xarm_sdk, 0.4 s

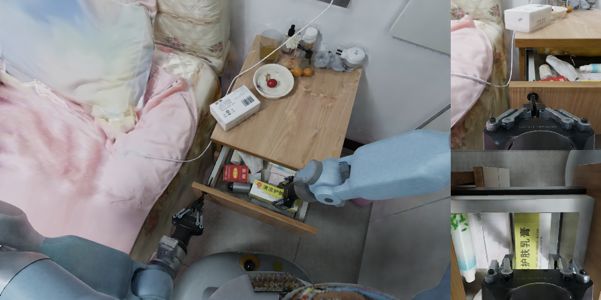R 339 -76 -105, 10 27 -96, -94 34 0, 54. L 309 156 -48, 82 -29 -49, -33 -94 0, 7. Camera 122 79 807, 38 1 -93, 3 -100 0
right.set_servo_cartesian([338.9, -75.6, -104.8, -179.9, 16.8, -109.7])
right.set_gripper_position(440)
left.set_servo_cartesian([309.4, 156.2, -48.1, -179.8, -60.5, -19.7])
left.set_gripper_position(54)

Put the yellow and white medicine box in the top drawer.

right.set_servo_cartesian([338.8, -75.6, -94.5, -180.1, 16.6, -109.7])
right.set_gripper_position(473)
left.set_servo_cartesian([306.3, 156.6, -49.0, -180.5, -60.2, -18.9])
left.set_gripper_position(0)
